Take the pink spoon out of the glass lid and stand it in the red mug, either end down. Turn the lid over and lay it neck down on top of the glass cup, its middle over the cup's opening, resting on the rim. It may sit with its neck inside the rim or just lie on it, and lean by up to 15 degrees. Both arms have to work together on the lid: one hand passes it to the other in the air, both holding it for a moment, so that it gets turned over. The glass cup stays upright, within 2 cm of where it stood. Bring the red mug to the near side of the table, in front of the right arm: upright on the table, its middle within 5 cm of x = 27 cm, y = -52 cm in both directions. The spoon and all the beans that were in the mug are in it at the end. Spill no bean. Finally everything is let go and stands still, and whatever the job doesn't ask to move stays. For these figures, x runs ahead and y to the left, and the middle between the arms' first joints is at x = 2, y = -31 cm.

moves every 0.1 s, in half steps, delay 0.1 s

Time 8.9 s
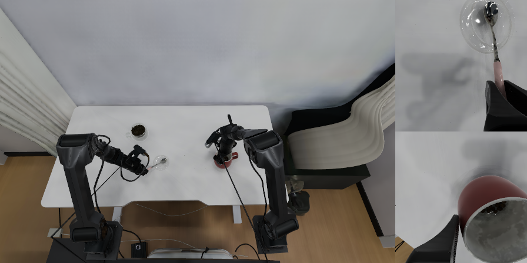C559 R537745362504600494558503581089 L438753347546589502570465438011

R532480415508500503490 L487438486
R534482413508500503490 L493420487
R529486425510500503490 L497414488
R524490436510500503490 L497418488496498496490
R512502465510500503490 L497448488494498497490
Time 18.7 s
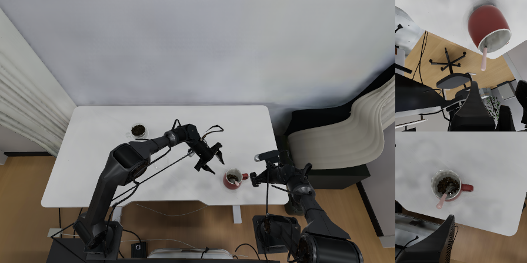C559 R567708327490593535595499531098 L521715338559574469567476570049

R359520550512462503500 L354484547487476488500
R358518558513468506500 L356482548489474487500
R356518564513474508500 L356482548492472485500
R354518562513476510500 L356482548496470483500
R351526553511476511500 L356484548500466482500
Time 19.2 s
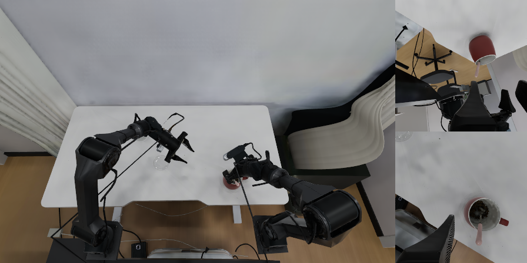C559 R539714337479591536584498555098 L490713349570568478549477584049

R352530547511478511500 L356484548502464482500
R350538543509478511500 L358484548506462483500
R350544539507480511500 L359482548508462481500
R351550537507480509500 L359482548514462482500
R353554535507480509500 L359482550518462484500
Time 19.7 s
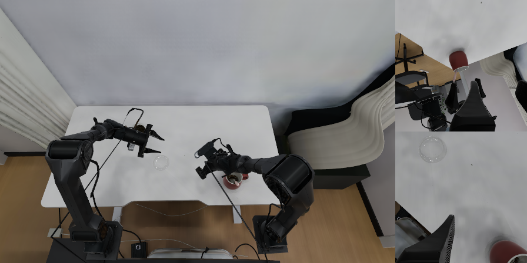C559 R510723346468588535573499568098 L459711361580560503519470593049

R355554537509482511500 L365482549520464486500
R354554539511484513500 L370482545521468488500
R354554541512484516500 L395484536521476490500
R352552541514484518500 L418488527517482492500
R359548538516486518500 L458494513509492493500
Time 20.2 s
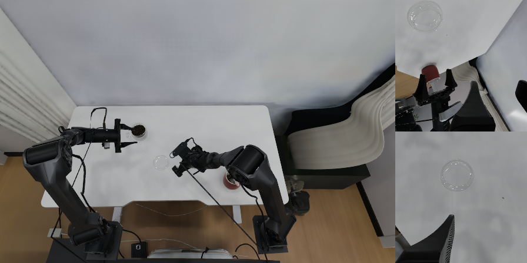C559 R481736354459584536565500576098 L431708372578553533492455589049

R363546536516486520500 L488496503505500493500
R388536529514488518500 L502496498501504494500
R409526522512492516500 L506496497501504494500
R444512512509494511500 L508498497501504494500
R467500504505496507500 L506498497498504496500
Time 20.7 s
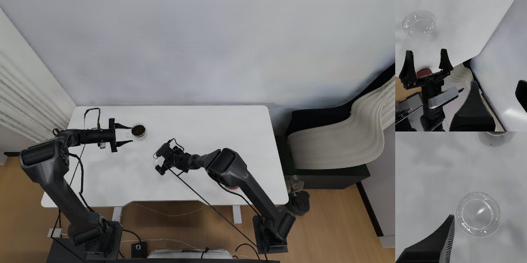C559 R460746361448576539560500580098 L427708373577551537489453587049

R482494500504498504500 L506498499
R486492500 L504498498
R488494499
R488494499
R490496499
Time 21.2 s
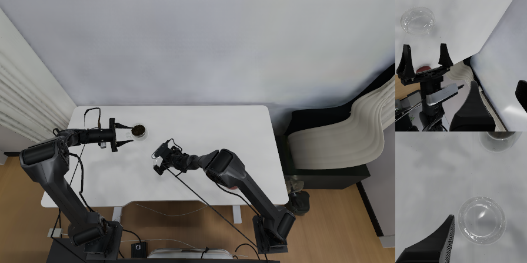C559 R458746361447575539560500580098 L428707373579550537489452587049

R492496499
R496498500
hold
hold
hold
R496512504500500500495 L500500500502500500540
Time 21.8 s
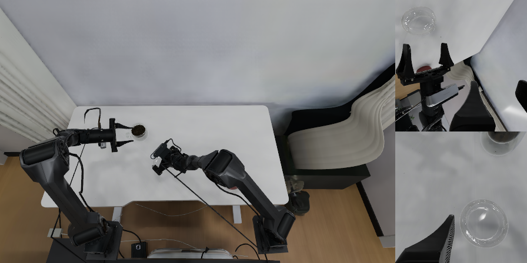C559 R456746361446574540559500581098 L428707373579550536489453588049

R491524509500500500495 L500500500502500500540
R489534511 L500500500500500500537
R489538511 L500500500500500500518
R491536509 L500500500500500500507
R493534507
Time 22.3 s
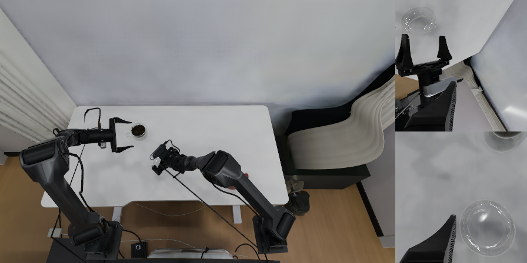C559 R454752363446574540559500581094 L428707373579550536489453588098

R495532507
R495530507
R497520506
R500508504
hold
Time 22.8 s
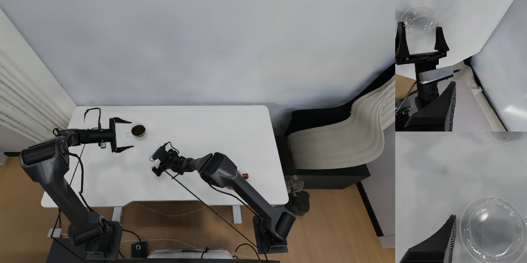C559 R453758363446574540559500581094 L428707373579550536489453588098

hold
hold
hold
R502498502500500500494
R500498500500500500494
R500498500500500500488
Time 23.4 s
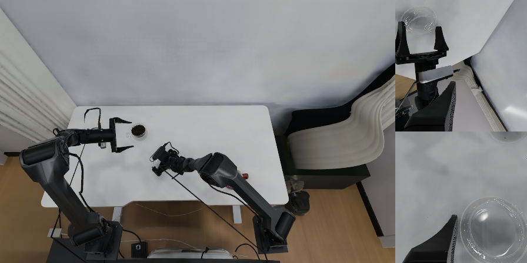C559 R453758363446574539559500581090 L428707373579550536489453588098

R500498500500500500488
R500498500500500500488
R500498500500500500488
R500498500500500500488
R500500500500500500488
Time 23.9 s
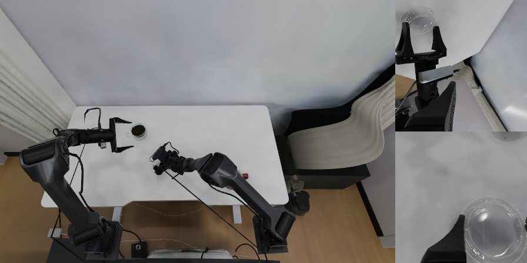C559 R453758363446574539559500581074 L428707373579550536489453588098

R500470500500500500494
R500442500500502502494
R502416504495512511494
R503402510491520521504
R508410515484534534500
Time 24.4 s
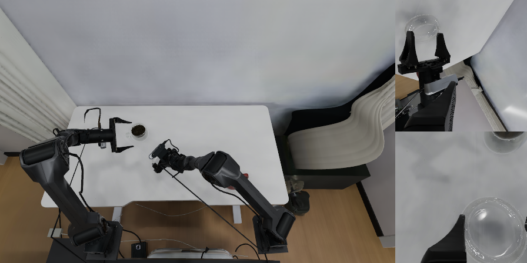C559 R453749363445573540561502579074 L428707373579550536489453588098

R512420519479542542500
R513428526478544550500
R513430528476546554500
R513430530475546558500
R511428529475544560500
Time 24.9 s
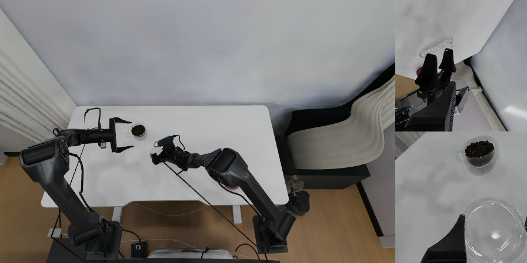C559 R454736366437562547575532558074 L428707373579550536489453588098

R513428528475542561500
R513426530474540563500
R515426530474536563500
R515426530474534565500
R515426528474532565500 L520498502
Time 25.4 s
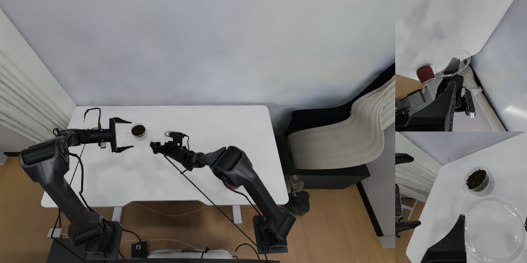C559 R456724371430544556566569528074 L428707373579550536489453588098

R515426528476530568500 L542498503
R515428528476526566500 L560496503
R517430528478524564500 L568494506
R515440524482518554500 L563488509
R514448520485514545500 L559488509
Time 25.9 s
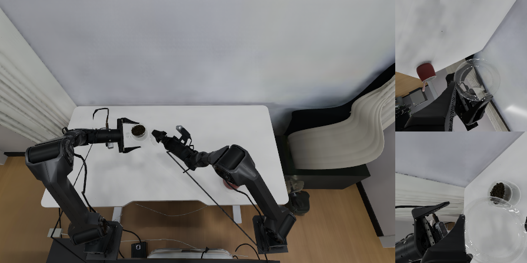C559 R456712375427524564534594504074 L437708373580550534491454588098

R513466514491510527500 L537490508502494500500
R509478509496506516500 L519492506
R507486507501504506500 L503492506
R507490507 L500492504
R507492507 L500492504
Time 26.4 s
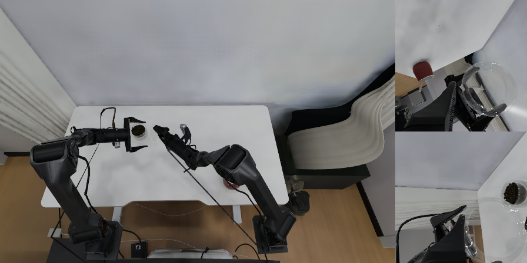C559 R457707376426516566520598497074 L443707373580549535490454588098

R507492507 L500494504
R507492505 L502494504
R505494505 L502498502
R502494502 L500498500
hold
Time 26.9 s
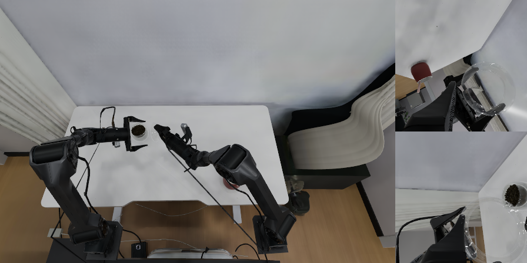C559 R458707377427515567518598497074 L443707374579550536489453588098

hold
hold
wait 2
L512500501
L524498505
L536500506
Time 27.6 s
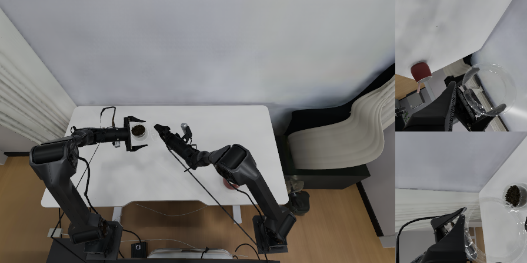C559 R458706377427515567519598498074 L444706374579550537489453588098

L540500507
L537502508
L537504508
L537506510
L537508510
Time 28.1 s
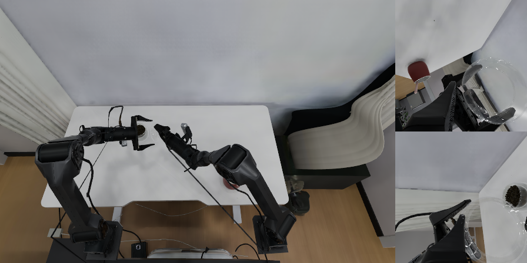C559 R458706377427515567519598498074 L451706375579550536489453587098

L525508509
L511508507
L503508506
L499508506
L500506504
